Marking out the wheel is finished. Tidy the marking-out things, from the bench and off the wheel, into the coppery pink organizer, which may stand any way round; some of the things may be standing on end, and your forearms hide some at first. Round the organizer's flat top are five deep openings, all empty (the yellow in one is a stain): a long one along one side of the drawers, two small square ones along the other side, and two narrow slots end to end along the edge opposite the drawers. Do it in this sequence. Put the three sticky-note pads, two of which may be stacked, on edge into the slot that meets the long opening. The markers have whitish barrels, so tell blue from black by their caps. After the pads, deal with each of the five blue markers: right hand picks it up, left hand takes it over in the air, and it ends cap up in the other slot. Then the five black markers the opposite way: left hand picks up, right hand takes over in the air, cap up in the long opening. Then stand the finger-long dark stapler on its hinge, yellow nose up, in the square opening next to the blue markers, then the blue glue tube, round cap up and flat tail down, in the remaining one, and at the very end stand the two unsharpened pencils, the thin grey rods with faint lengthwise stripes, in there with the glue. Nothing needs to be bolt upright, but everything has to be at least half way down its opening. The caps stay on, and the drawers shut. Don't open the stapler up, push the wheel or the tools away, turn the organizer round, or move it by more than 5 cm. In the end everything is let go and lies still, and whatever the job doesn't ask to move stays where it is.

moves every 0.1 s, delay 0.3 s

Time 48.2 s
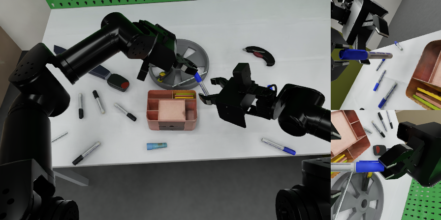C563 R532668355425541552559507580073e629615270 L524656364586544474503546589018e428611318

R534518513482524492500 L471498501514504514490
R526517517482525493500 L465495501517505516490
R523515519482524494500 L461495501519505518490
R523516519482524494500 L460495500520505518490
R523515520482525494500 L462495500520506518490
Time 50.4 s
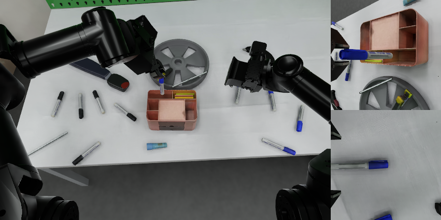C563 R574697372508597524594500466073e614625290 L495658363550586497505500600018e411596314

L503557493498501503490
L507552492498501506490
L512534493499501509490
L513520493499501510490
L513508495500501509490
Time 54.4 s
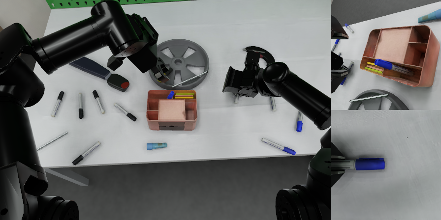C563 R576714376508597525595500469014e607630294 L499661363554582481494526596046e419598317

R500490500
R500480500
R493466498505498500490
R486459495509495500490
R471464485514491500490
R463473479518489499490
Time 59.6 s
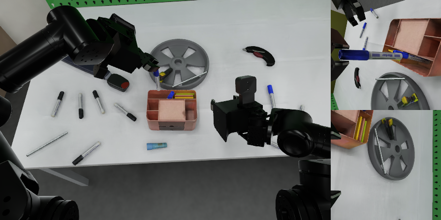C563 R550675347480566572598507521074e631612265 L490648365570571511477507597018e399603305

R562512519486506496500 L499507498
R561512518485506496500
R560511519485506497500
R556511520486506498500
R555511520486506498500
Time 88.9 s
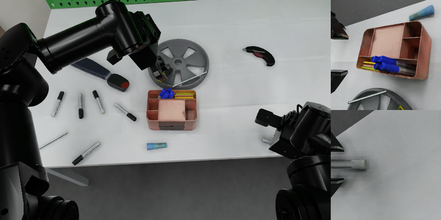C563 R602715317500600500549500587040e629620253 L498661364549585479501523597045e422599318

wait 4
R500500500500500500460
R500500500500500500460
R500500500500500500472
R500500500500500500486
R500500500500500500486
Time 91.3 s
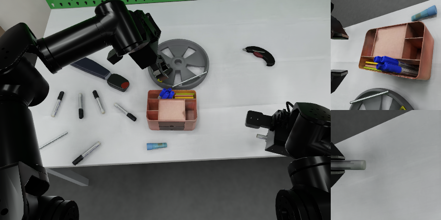C563 R590700320510598517521482596014e631615256 L498660364550584479501524597045e422599318

R462481521516476490490
R462482520515476490490
R462484519515476491490
R463485518515477491490
R463486515514477490490
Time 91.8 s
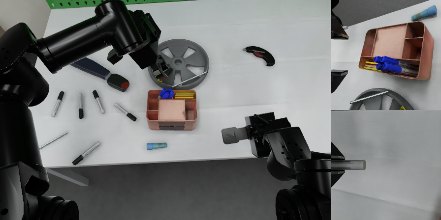C563 R574693327513589544478460589014e628621260 L498660364550584479501524597045e422599318

R463486515514476490490
R464486515514476490490
R465485515514476489490
R464485515514477489490
R464485515514477490490
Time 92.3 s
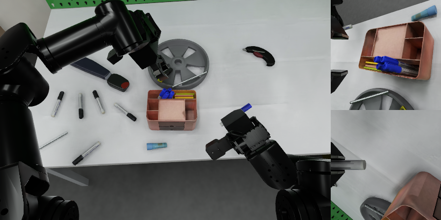C563 R554685335503573569438447558014e625626264 L498660364550584479501524597045e422599318

R463485515514476490490
R464484515515476490490
R464483516515477490490 L504495499498500499500
R465484516514477490490 L509491497495500497500
R469485515513480491490 L520480494489499493500
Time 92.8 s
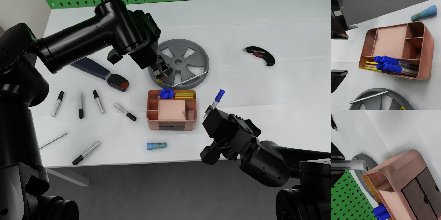C563 R535678341481555581413453512014e623627268 L498660364550584479501524597045e422599318

R474487513511483492490 L528471493485498490500
R481491509508488495490 L535474491485498490500
R488493507506492497490 L536481489485498491500
R495497504502496498490 L531500486491499494500
R499499502 L524515487497499498500
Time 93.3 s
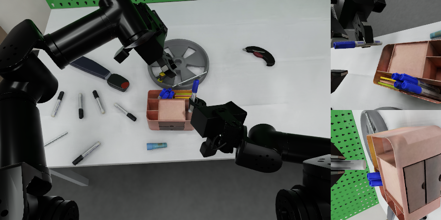C563 R520672346459542581410468471014e621627275 L508652361559573465504540592045e428599320

L514517489
L510512492
L504505497
L501502499
hold
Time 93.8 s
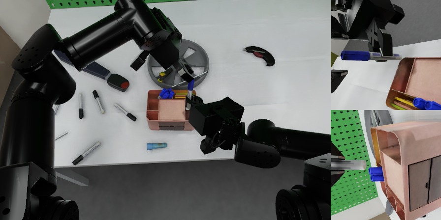C563 R517671347455541580411471465014e620627277 L521654355564565459506549587045e435603321

hold
L499500500500500500460
L499500500500500500460
L499500500500500500467
L499500500500500500483
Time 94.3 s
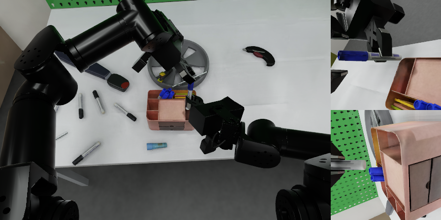C563 R517671347455541580411471465014e620627277 L521654354564565459507549587039e436603321

L500500500500500500483
L500500500500500500483
R500500500500501500540
R500500500500501500540
R499500500500500500539
R499500500500500500520
R502498495500500500508
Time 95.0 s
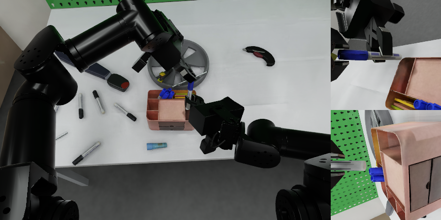C563 R518671347456541580411471465029e620627277 L521654354564565459507549587018e436603321

R505495489
R514489482 L494499502502500500490
R521484478 L489498503505499500490
R523483496 L476495507510499499490
R522485515 L466492508513499497490
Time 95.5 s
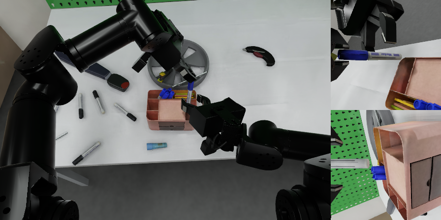C563 R518669345455540580411471465059e622625276 L521654354564565459507548587018e434603321

R516487520 L456490511517499497490
R511491514 L452489511519499497490
R505496506 L451489511519499496490
R503498503 L451490510519499496490
L459494508515499497490
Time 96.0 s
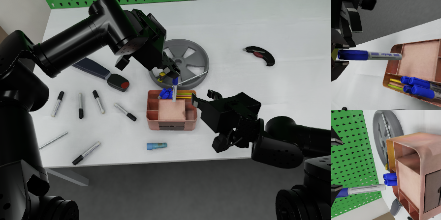C563 R526662346455540580411471465059e627617272 L506651359567570475506528596018e417603316

L467497506512499498490
L483505503507499499490
L494512500
L501509498
L500505499
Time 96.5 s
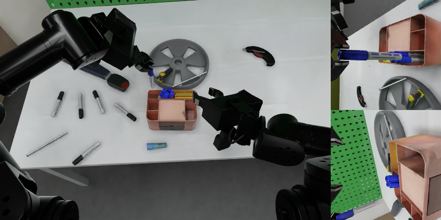C563 R527661347456540580411471465059e628616272 L486648363570571496505501600018e397602303

hold
hold
L500507500
L500513500
L499529500
L499541500
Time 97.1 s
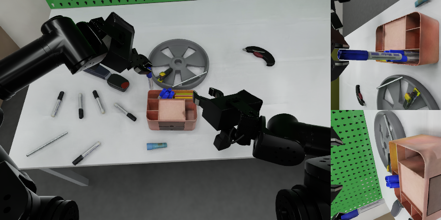C563 R527661347456540580411471465059e628616272 L485651363571571497505499600018e396604302

L500552498
L501556497
L500550497
L500543497
L501529497498500502490
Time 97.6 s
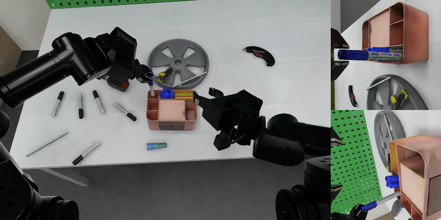C563 R527661347456540580411471465059e628616272 L485670364571571498505498600018e397611301

L502521496498500503490
L503512497500500503490
L503509497500500504490
L502504498
L503500499
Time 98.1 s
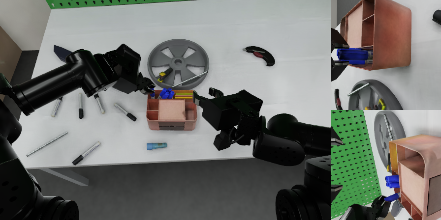C563 R527661347456540580411471465059e628616272 L485683363569573497505500600018e400616301

hold
hold
hold
R499499500500500501487 L501500500501501500540
R498498499500500501487 L501500500501501500540
R496496497500500502490 L501499500500500500540
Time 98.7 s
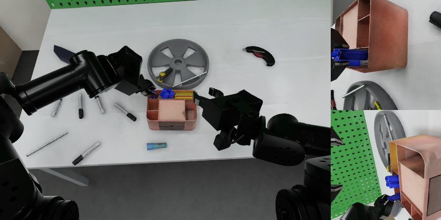C563 R527661347456540580411471465059e628616272 L486685362567575496504501600018e401616302

R493494496500500503500 L501500500500500500532
R491492494500500505500 L499492500500500499519
R488491493500500506500 L496485500500500499510
R486489491500500507500 L483482502501505502500
R484486490500500508500 L471484503502510503500
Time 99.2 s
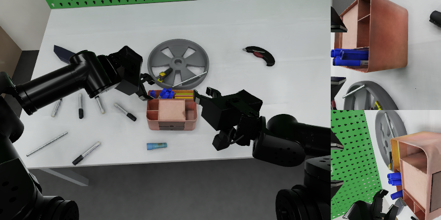C563 R526659347455539580411469466046e628616272 L486684362567575496505501600068e400616302

R483485490500500508500 L459499504503515505500
R483486490500500508500 L451514503503518507500
R484487490500500508500 L448521502502519508500
R485488491500500507500 L448521502502519507500
R488490492500500506500 L449520503503519507500
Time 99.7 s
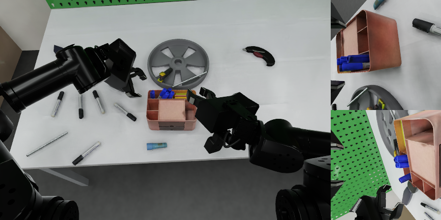C563 R520653343452533581415459466046e626619272 L475680361561578486524498597074e397612301

R489491493500499506500 L450521502503519507500
R491493494500499505500 L461522500502515505500
R492494495500500504500 L470523499501511504500
R494496496 L486521497500506503500e509499508
R495498497 L498518496e507496508
